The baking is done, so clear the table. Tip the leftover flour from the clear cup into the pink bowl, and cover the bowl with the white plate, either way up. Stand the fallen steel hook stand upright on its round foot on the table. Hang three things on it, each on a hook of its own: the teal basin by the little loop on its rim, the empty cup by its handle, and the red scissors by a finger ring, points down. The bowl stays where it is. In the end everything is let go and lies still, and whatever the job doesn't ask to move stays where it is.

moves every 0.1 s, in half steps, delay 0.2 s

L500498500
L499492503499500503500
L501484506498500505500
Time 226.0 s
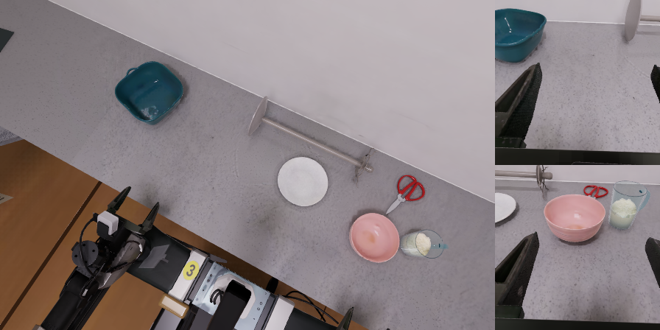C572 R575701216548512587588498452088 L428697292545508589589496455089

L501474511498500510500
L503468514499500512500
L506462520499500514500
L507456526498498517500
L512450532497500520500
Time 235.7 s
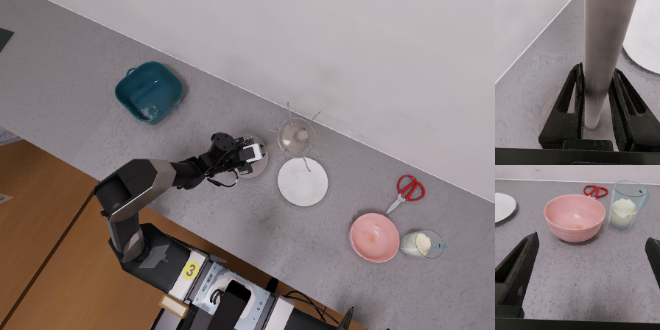C572 R575701216548512587588498452088 L509710330578549539528528408017

L477508474485508481490
L485514485483508482490
L492510489479512473490
L494522494484510479490
L495540498492504493490
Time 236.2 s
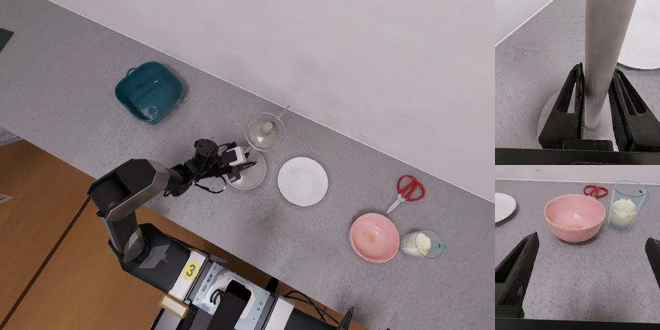C572 R575701216548512587588498452088 L504712324588539529527510404017

L498540496495504498490
L502530495496506497490
L503518496498506496490
L503516496
L502518495
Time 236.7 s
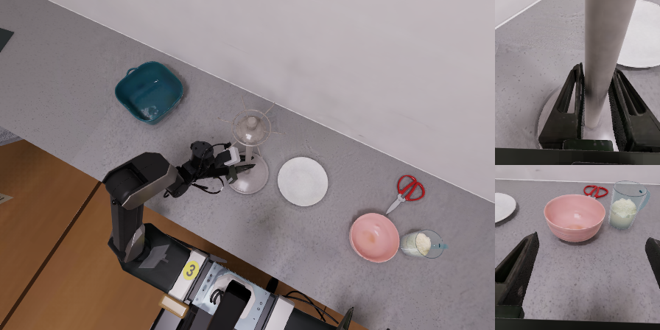C572 R575701216548512587588498452088 L503717324590535525526503403017

L502522495
L501528493
L499528494
L498528492496504505490
L496528493496504505490
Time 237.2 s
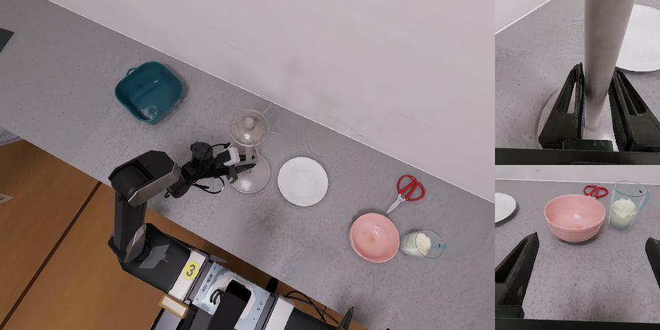C572 R575701216548512587588498452088 L504718325592531525526503403017

L496528493496504505490
L496528493494502506490
L496528493494502506490
L496524493496502505490
L496520493496502505490
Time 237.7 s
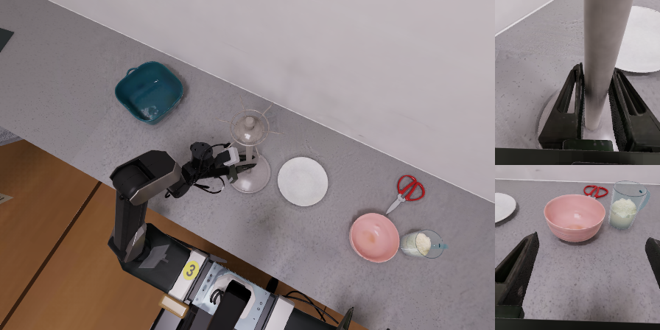C572 R575701216548512587588498452088 L504718325592530525525503403017

L496520493496502505490
L497516495496500505490
L497516495496500505490
L497516495496500505490
L496516497
L496514497496500505534
L496514497496500505534
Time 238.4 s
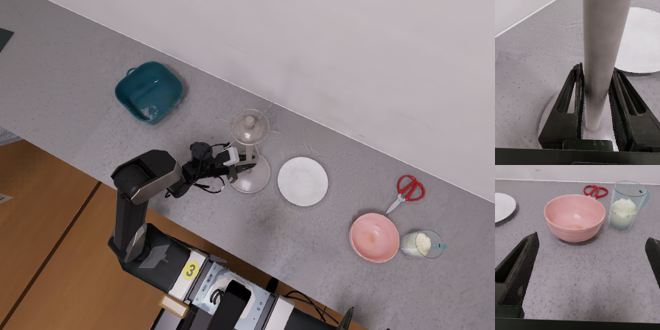C572 R575701216548512587588498452088 L504718325592529525525503403017

L499508498496500502526
L504488503503500496507
L502486504
L501490502
L501494502
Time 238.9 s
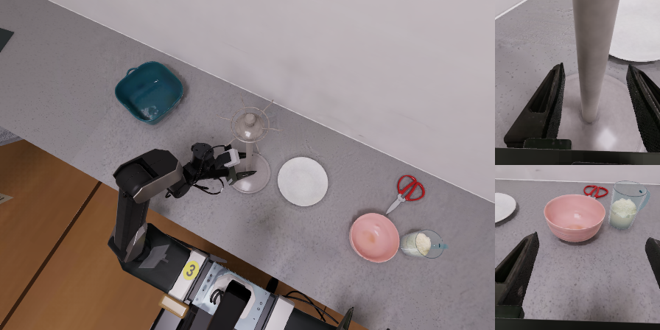C572 R575701216548512587588498452088 L503722324591534523524502403049

L474484493
L446474488
L455480492
L452482496
L441482491
L449484498
